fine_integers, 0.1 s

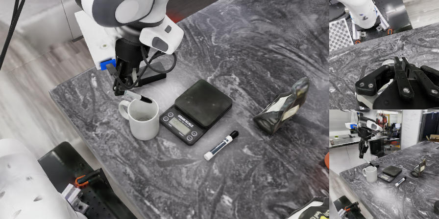R 286 54 203, -28 13 -95, 35 94 3, 10. Camera 45 -351 779, 39 42 -82, 72 -69 0
28577,5448,20337,-4977,-27890,-1170,1006

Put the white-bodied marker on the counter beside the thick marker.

29196,1579,20494,-3988,-29042,-404,40
